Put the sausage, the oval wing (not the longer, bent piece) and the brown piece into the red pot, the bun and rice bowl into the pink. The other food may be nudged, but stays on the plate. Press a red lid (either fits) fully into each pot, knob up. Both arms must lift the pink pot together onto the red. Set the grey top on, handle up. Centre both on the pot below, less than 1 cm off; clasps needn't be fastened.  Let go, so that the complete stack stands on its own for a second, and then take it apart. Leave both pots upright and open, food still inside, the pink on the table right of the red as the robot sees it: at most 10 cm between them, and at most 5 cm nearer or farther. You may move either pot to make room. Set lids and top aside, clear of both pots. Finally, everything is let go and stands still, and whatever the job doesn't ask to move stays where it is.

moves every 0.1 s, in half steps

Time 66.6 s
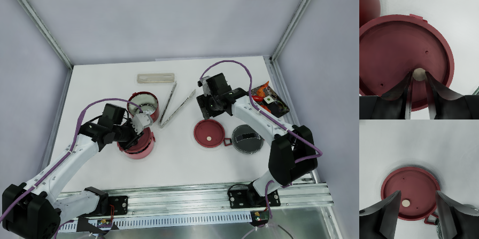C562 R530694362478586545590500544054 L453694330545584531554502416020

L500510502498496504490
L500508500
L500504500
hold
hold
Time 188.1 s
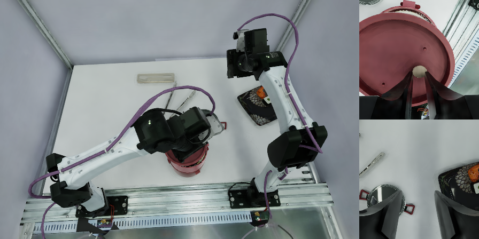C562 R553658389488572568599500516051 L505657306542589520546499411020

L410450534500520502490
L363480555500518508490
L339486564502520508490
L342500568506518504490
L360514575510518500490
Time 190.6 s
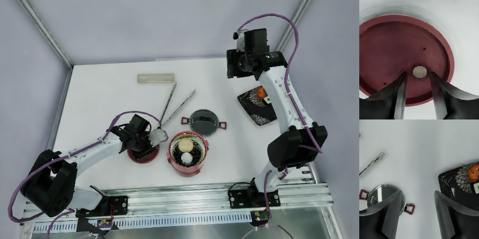C562 R553658389488572568599500516051 L459716324532594514542499409035

L504494504
L504494502
L502496504
L502496504
L502496504
L502496504
L502496504
L502496504
L502496504
L502496504
L502496504
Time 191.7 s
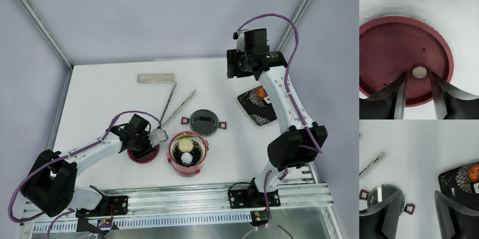C562 R553658389488572568599500516051 L460716324533593514541499409035

L502496502
hold
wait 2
L487480479492500506500
L476460461481500511500
L478418461482498509500
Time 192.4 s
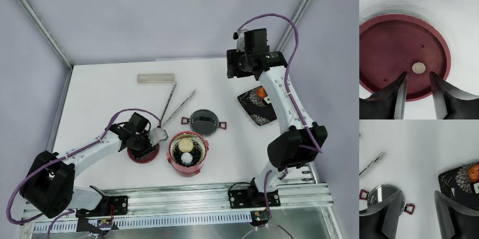C562 R553658389488572568599500516051 L459712323532594512541498409035

L484388465486494505500
L497358476492490500500
L507344480494486496500
L533340490498484492500
L552346495500484490500
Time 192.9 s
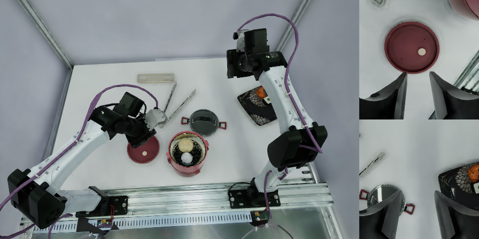C562 R553658389488572568599500516051 L464680327538590521546501411035

L588374496500488490500
L612404504498488492500
L636448509498490494500
L647474515500492492500
L622512510498494496500
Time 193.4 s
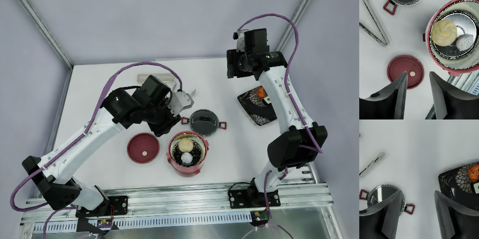C562 R553658389488572568599500516051 L490660329548584525545501411035

L598538511498494498500
L554552507498492502500
L524554505498492504500
L508542502500494504500
L502536500500496506500
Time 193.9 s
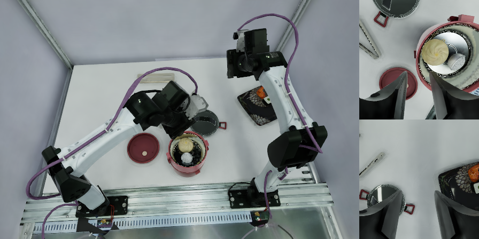C562 R553658389488572568599500516051 L499666329547585523546499411035

L502522502
L502518502
L502518502
L500518500
L500518500
